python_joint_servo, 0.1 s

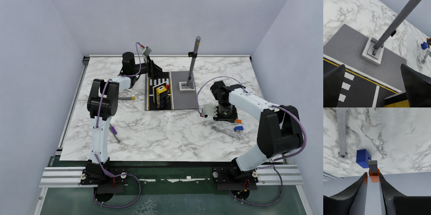R joints 13 94 60 -61 17 -68, 255 -326 67, -1 -31 -95, 99 -14 3, 16. L joints -13 136 93 39 63 -26, 521 27 131, 26 -97 -4, -84 -24 49, 85. Camera -108 40 840, 49 -1 -87, -1 -100 0
right.servo_j([0.234, 1.640, 1.043, -1.059, 0.305, -1.181])
right.gripper.move(0.016)
left.servo_j([-0.232, 2.372, 1.630, 0.688, 1.102, -0.460])
left.gripper.move(0.085)

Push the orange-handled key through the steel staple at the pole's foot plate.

right.servo_j([0.209, 1.685, 1.227, -1.261, 0.106, -0.878])
right.gripper.move(0.000)
left.gripper.move(0.086)
